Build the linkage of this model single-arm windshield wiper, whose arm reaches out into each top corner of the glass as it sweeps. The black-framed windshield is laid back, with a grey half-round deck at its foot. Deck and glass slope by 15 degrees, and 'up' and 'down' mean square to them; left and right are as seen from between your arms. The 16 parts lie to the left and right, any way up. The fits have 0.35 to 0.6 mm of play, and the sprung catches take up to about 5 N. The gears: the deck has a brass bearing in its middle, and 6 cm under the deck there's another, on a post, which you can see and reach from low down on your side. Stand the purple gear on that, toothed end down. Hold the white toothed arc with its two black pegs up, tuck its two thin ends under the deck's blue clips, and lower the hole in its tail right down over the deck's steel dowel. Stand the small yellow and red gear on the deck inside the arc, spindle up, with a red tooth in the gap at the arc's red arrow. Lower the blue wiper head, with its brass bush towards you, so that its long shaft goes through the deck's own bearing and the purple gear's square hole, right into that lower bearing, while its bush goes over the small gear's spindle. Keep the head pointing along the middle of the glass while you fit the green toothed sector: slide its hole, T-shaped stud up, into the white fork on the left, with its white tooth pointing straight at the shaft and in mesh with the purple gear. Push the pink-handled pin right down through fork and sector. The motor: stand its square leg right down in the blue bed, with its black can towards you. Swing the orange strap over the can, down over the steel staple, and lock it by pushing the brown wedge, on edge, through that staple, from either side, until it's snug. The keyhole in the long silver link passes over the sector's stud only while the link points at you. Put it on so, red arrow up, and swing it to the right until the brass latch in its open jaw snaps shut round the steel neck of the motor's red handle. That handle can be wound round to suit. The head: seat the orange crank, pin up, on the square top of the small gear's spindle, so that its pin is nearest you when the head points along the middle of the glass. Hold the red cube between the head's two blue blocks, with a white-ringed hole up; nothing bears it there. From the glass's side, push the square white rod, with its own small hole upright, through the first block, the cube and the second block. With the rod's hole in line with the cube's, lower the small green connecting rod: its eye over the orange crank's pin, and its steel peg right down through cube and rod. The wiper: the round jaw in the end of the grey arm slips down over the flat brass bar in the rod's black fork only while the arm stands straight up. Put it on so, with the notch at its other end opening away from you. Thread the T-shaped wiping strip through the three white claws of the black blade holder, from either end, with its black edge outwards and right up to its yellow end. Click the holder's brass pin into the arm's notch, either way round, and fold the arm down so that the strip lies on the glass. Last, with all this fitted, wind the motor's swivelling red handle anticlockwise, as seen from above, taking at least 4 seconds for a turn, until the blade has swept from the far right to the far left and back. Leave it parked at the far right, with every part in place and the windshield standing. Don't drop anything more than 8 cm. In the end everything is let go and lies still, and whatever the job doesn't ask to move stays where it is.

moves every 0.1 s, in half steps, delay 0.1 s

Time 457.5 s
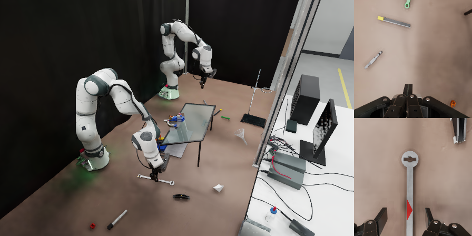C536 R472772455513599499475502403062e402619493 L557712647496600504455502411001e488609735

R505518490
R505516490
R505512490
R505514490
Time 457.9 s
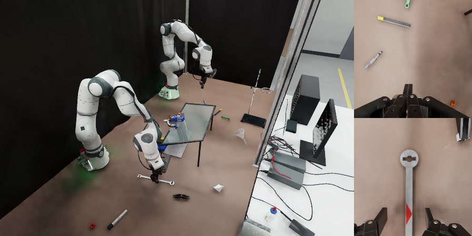C536 R472776455512599498475502403062e405621493 L557712647496600504455502411001e488609735

R505514490
R505512492
R503508492
R503504492
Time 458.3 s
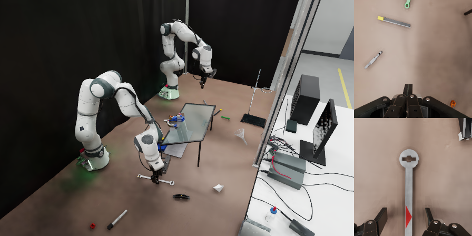C536 R473778455512599499475502403062e407623493 L557712647496600504455502411001e488609735

R501500492
R501498492
R501498492
R501498494
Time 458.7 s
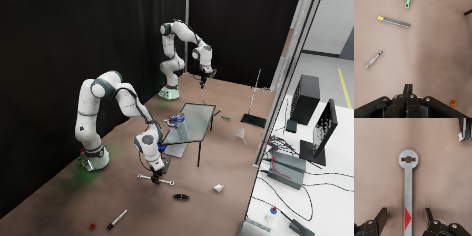C536 R473778454513599498475501403062e408623493 L557712647496600504455502411001e488609735

R498500496
hold
hold
hold
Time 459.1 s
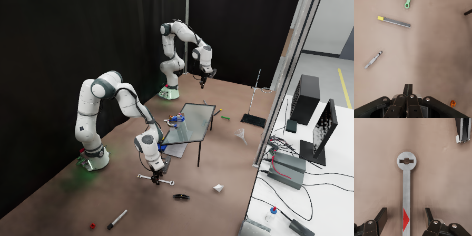C536 R473778454513599497475500403062e408623493 L557712647496600504455502411001e488609735

hold
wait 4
R498500502500500500460
R498498502500500500460
R500498502500500500460
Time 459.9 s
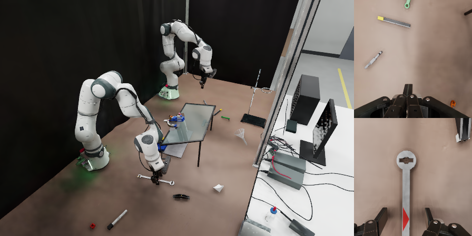C536 R473778454513599497475500403055e408623493 L557712647496600504455502411001e488609735

R500498500500500500460
R500498500500500500468
R500498502500500500479
R500498502500500500489
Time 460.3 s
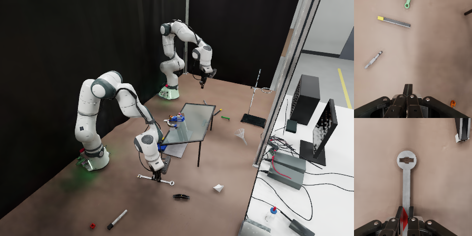C536 R473778453513599496475500403012e408623493 L557712647496600504455502411001e488609735

R500498502500500500489
R500498502500500500489
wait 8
R500468502
R500438502
R507400513
R511374529
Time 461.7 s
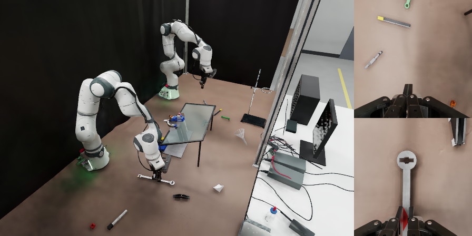C536 R474774452512599494476497403012e405621494 L557712647496600504455502411001e488609735

R518358546506502497490
R521358556509502495490
R512396545511502495490
R516394544511504495490
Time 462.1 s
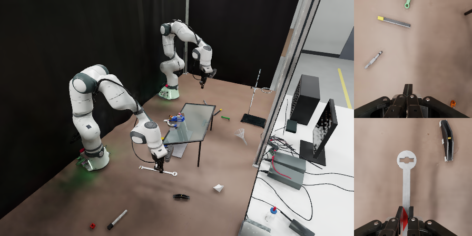C536 R478756457513599492476495403012e388613489 L557712647496600504455502411001e488609735

R521384538508504497490
R534368543505504494490
R546352548503504492490
R549348553499504490490
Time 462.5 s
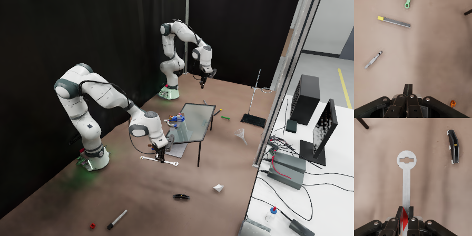C536 R480742466514599496476499403012e374611477 L557712647496600504455502411001e488609735

R549352557497506490490
R544364566495506491490
R541376574493506491490
R533400573491506491490
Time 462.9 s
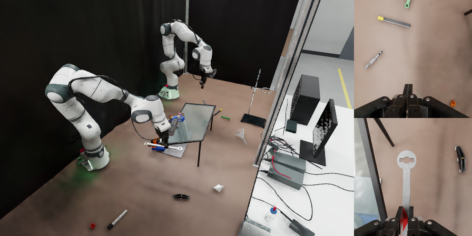C536 R486722479519598497475502403012e364611471 L557712647496600504455502411001e488609735

R528420571491506491490
R522434566491506493490
R516452540492506495490
R514458543492506495490
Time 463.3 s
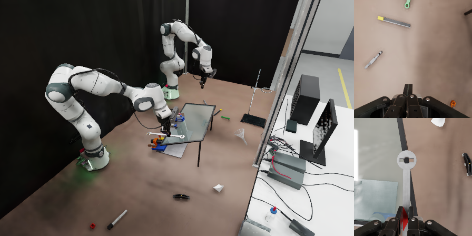C536 R489712493523597495474502404012e362611472 L557712647496600504455502411001e488609735

R511460551492506495490
R510458567493506493490
R509464551492504495490
R507468555492504495490
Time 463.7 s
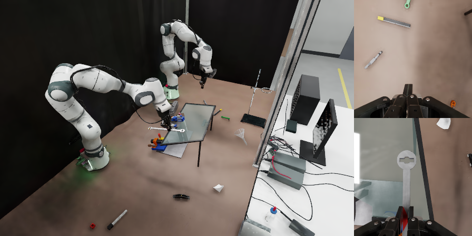C536 R489709502526596494472502404012e362610474 L557712647496600504455502411001e488609735

R505472559492506495490
R504474571493506493490
R505478553492506495490
R505482557492504495490
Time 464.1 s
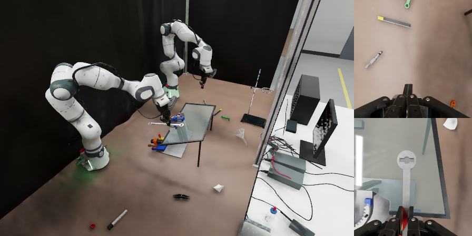C536 R488707514528596494472502404012e362610476 L557712647496600504455502411001e488609735

R504488561492506495490
R501492572491506493490
R505494555490506495490
R503500558490504495490
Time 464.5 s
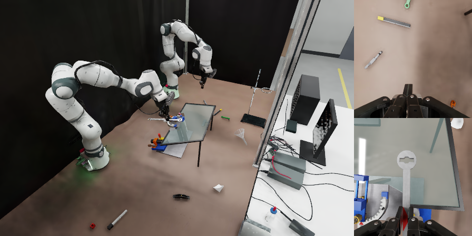C536 R486705524531595493471503404012e362610477 L557712647496600504455502411001e488609735

R502506562490506495490
R499508572490506495490
R505506557492506495490
R504510561492504495490
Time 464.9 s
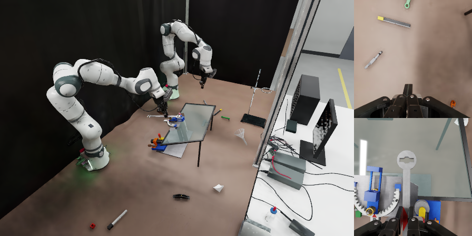C536 R483706535533594492470502405012e363609480 L557712647496600504455502411001e488609735

R504512565490504495490
R501514578491506493490
R508510563493504493490
R506514567492504495490
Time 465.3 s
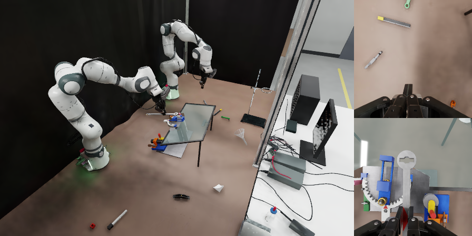C536 R479708545534593490469502405012e365609483 L557712647496600504455502411001e488609735

R506518569494504495490
R503522579494504495490
R508518563494504495490
R508524567494504495490
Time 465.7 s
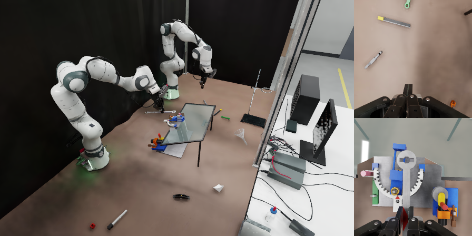C536 R475711554535593490469501405012e367609487 L557712647496600504455502411001e488609735

R508530571494504495490
R503536581494502497490
R508530567
R508538567
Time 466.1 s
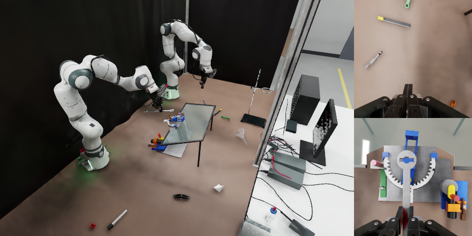C536 R471715564536593489468501405012e370609493 L557712647496600504455502411001e488609735

R510544569
R507554577
R510544561
R515554560
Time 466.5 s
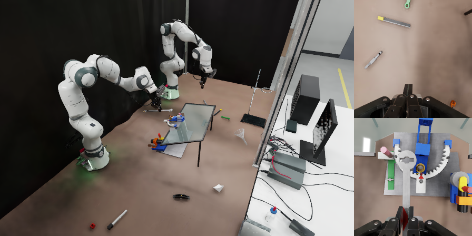C536 R469721572535593489469500405012e373610499 L557712647496600504455502411001e488609735

R519562560
R518574564
R519560552
R522566546
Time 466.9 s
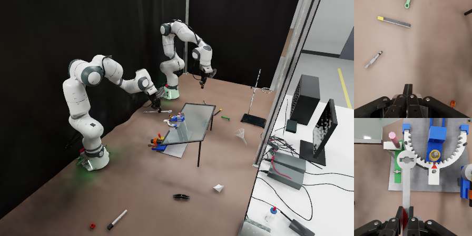C536 R467729580535593488469500405012e377612506 L557712647496600504455502411001e488609735

R527564539
R527562535
R525558532
R526552526
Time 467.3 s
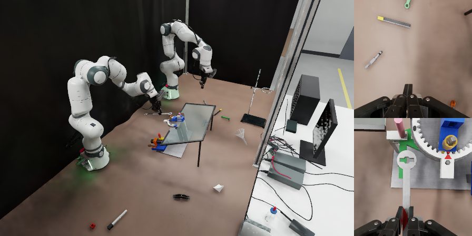C536 R468737584535593488468500405012e381614512 L557712647496600504455502411001e488609735

R526544520
R527538515
R527532511
R527530509
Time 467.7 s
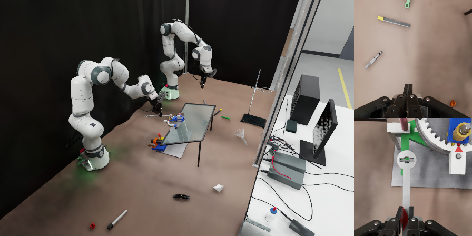C536 R468743585535593488469499405012e384616516 L557712647496600504455502411001e488609735

R530528507
R530530505
R532528505
R530524505
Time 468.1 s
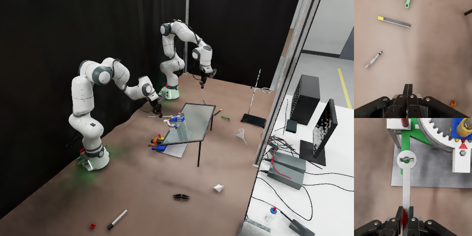C536 R468745585535593488469499405012e385617517 L557712647496600504455502411001e488609735

R528518505
R528514507
R528512507
R528512507
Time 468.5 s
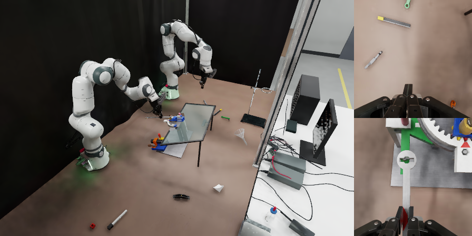C536 R469746585535593488469499405012e386618518 L557712647496600504455502411001e488609735

R524514504
R516512503
R508508503
hold
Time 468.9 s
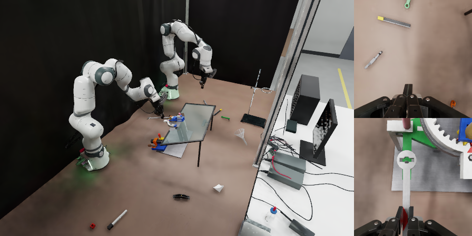C536 R472748586536592486468499405012e387619520 L557712647496600504455502411001e488609735

R496496502
R494494499
R494494499
R494494497
R494494497
